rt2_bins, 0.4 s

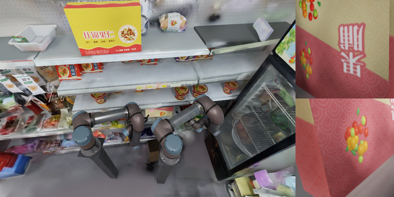R 545 -414 -391, 54 77 34, -84 53 15, 87. L 487 -68 -422, 78 -60 17, 60 79 5, 87. Camera -369 -174 851, 64 6 -77, 10 -100 0

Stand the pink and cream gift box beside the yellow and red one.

0 137 131 123 126 128 129 2 138 130 127 126 125 133 1
